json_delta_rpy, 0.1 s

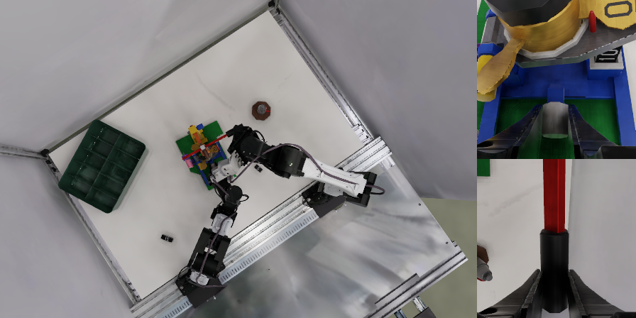R 352 -111 312, 68 33 -65, 69 3 73, 20. L 326 22 40, 96 -11 -26, -11 -99 0, 18. Camera 205 -15 1425, 6 -4 -100, -56 -83 0

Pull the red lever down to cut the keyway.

{"right": {"position": {"x": -0.2, "y": -0.3, "z": -1.5}, "rotation": {"roll": 0.6, "pitch": 0.0, "yaw": 0.1}, "grip": 0.00}, "left": {"grip": 0.00}}
